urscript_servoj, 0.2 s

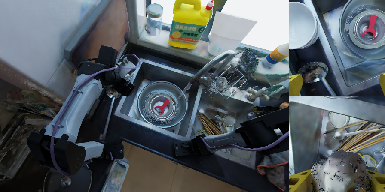R joints -75 102 75 -61 -10 26, 116 -540 275, 19 1 -98, -97 18 -18, 53. L joints -17 84 74 -59 12 26, 306 102 373, 28 -30 -91, -71 -70 1, 94. Camera -6 16 969, 37 -1 -93, -6 -100 -1
servoj([-1.3044, 1.7783, 1.3086, -1.0577, -0.1833, 0.4466]) # right
rq_move(113) # right
servoj([-0.2999, 1.4665, 1.3001, -1.0300, 0.2020, 0.4532]) # left
rq_move(1) # left

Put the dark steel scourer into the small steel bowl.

servoj([-1.3288, 1.9151, 1.5210, -1.1723, -0.1033, 0.3252]) # right
rq_move(125) # right
